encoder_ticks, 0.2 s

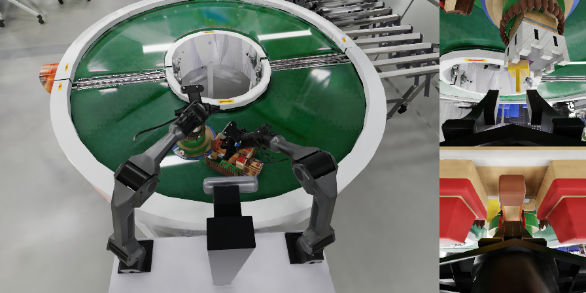R joints 22 112 -69 63 28 -86, 403 -30 79, 37 59 -71, -85 53 0, 0. L joints -36 114 -106 33 53 -53, 478 73 220, 72 3 -69, -7 100 -3, 36. Camera -181 28 920, 57 -4 -82, -5 -100 1
2294,3328,1257,2769,2371,1074,0,1634,3345,848,2427,2653,1447,36

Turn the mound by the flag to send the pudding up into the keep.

2297,3324,1264,2778,2362,1068,0,1639,3335,852,2440,2663,1438,37
